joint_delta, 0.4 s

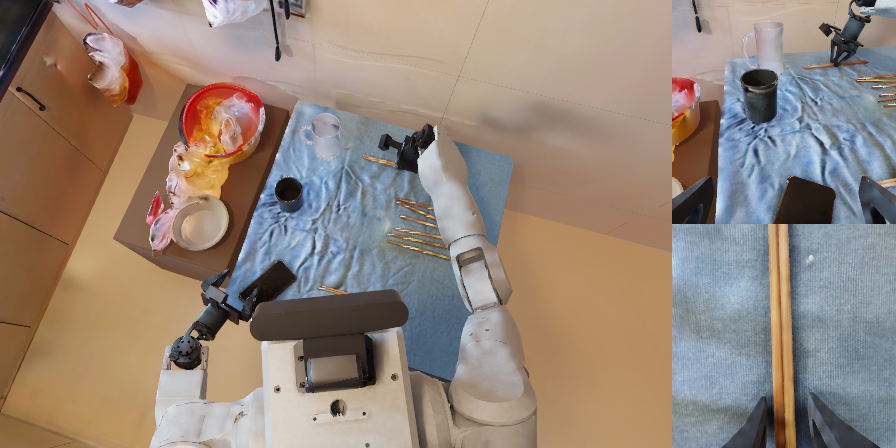R joints -31 -20 21 55 37 -22 71, 698 -251 14, 14 30 -94, 92 -39 1, 26. L joints -47 20 11 -130 14 8 31, 332 219 196, 78 -56 -28, -59 -81 0, 88. Camera 78 -6 1330, 32 -2 -95, -10 -99 -1

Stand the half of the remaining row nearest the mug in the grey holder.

R498496497510499493520502 L503502500497498509497502
